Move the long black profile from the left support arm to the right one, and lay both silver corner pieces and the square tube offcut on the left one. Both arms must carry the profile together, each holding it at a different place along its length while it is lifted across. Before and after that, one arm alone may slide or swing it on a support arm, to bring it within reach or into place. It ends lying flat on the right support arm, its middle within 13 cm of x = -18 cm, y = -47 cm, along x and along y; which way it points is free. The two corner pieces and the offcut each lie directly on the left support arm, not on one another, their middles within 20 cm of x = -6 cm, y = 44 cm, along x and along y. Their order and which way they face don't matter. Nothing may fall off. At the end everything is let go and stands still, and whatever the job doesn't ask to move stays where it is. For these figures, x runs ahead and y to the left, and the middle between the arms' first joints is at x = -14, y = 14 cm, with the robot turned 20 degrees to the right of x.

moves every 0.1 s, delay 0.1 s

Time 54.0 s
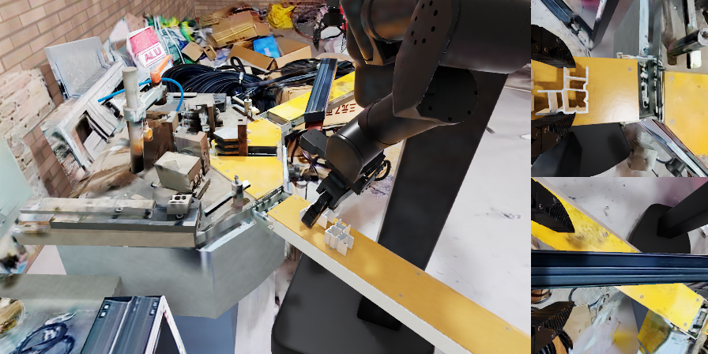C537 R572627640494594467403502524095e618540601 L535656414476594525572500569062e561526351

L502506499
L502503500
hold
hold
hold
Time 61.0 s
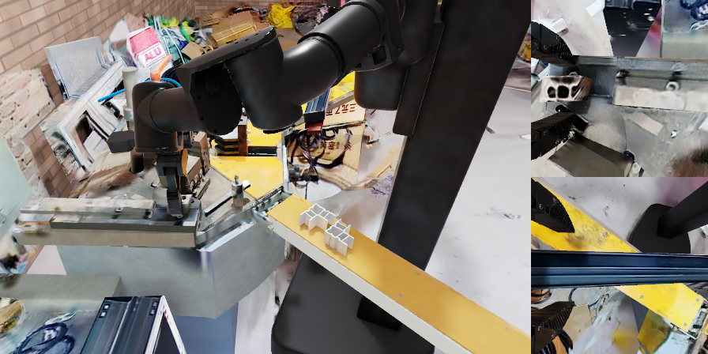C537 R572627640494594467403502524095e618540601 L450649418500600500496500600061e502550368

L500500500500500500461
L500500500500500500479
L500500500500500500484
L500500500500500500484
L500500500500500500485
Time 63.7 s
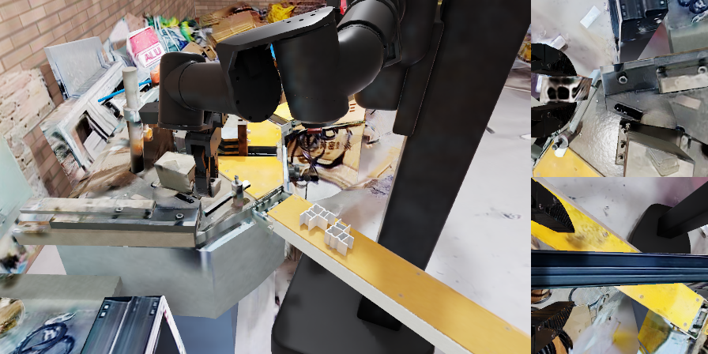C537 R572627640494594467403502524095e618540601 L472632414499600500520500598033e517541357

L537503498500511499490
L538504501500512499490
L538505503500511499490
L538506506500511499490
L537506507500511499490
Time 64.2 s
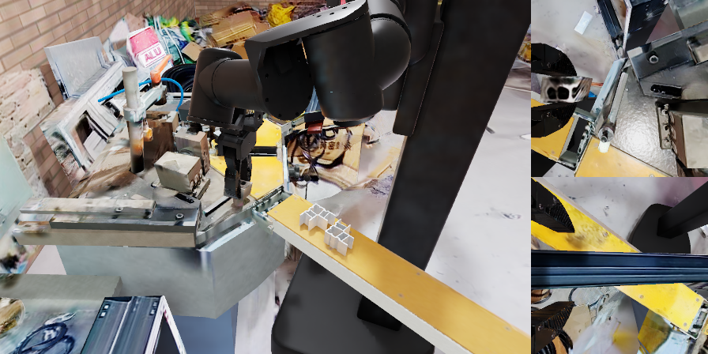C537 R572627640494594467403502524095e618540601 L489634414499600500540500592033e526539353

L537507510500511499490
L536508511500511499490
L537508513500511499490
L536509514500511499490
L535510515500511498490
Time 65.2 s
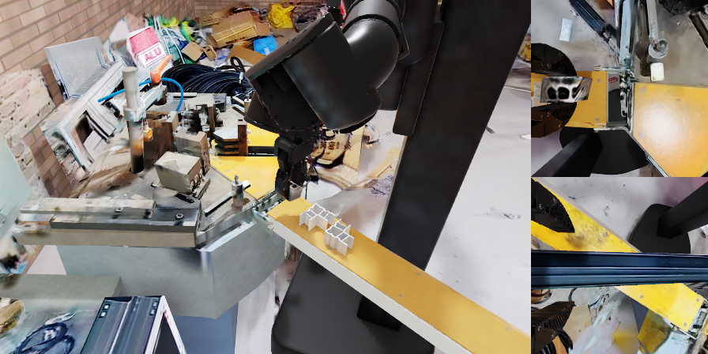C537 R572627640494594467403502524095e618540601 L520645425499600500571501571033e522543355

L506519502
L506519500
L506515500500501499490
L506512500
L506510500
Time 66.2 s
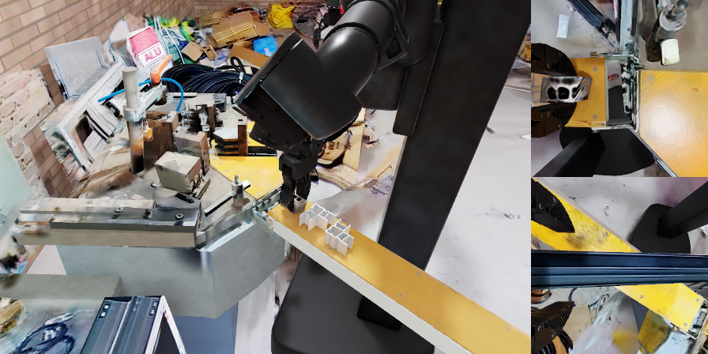C537 R572627640494594467403502524095e618540601 L522656426499600500571500570033e517548358

L503504500
L503501500
L503501500
L502501500
L502501500
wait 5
L500500500500501500524
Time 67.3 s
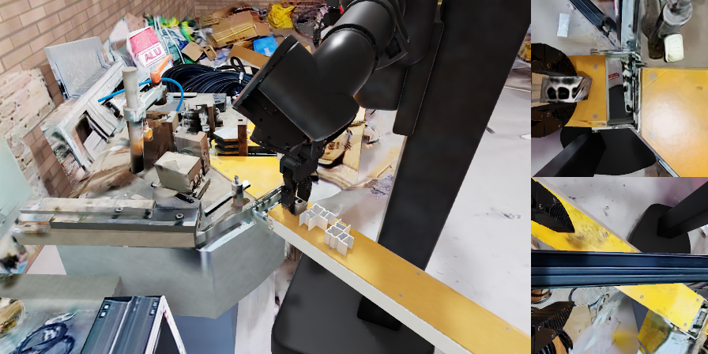C537 R572627640494594467403502524095e618540601 L523657426500600500571500570033e517549358

L500500500500501500524
L500500500500500500519
L500500500500500500507
hold
hold
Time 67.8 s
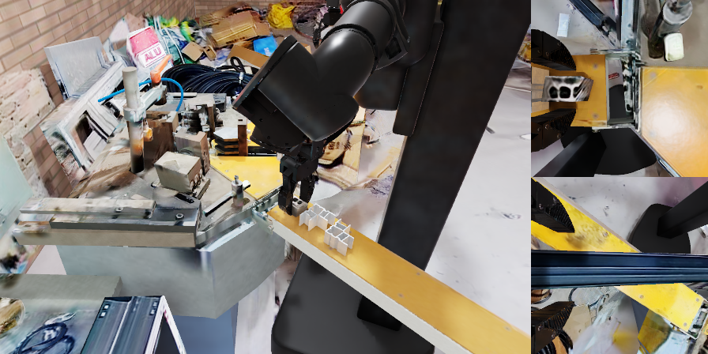C537 R572627640494594467403502524095e618540601 L523657426500600500572500570055e518547357

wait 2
L500482500
L500464500
L495449502
L494442503
L493465503
L493490502501501503500
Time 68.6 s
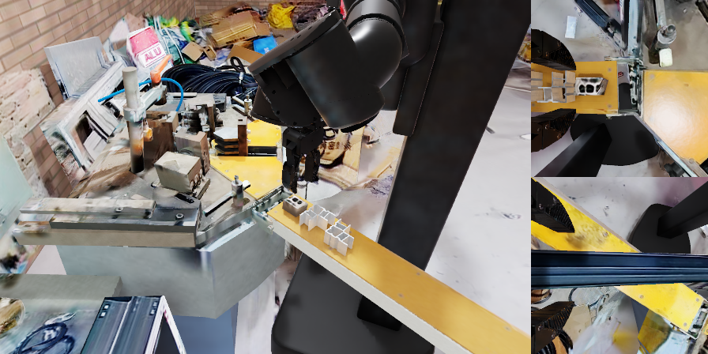C537 R572627640494594467403502524095e618540601 L524636426501600500572499570055e524542354

L497499500
L498499501
L498499501
hold
hold
hold
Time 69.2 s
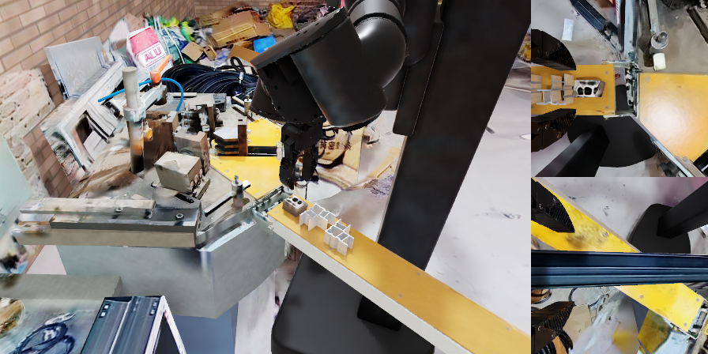C537 R572627640494594467403502524095e618540601 L523636426500600500572500569055e525541354

hold
hold
hold
hold
hold
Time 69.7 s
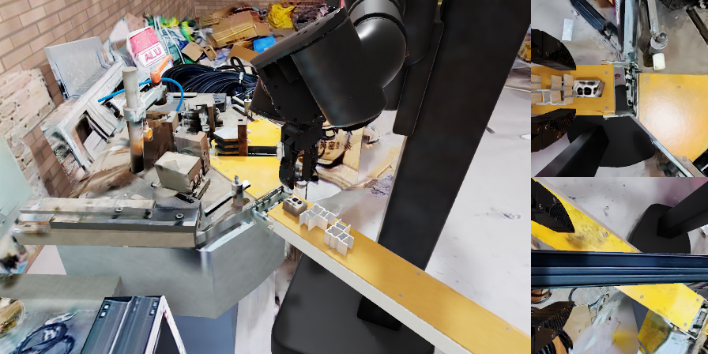C537 R572627640494594467403502524095e618540601 L523636426500600500572500569055e525541354

hold
hold
hold
hold
hold
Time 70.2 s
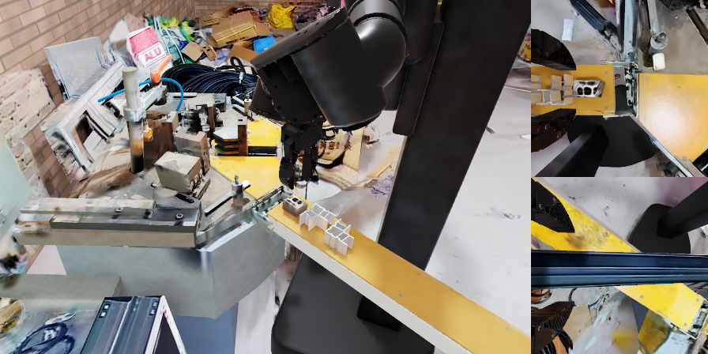C537 R572627640494594467403502524095e618540601 L523636426500600500572500569055e525541354

done
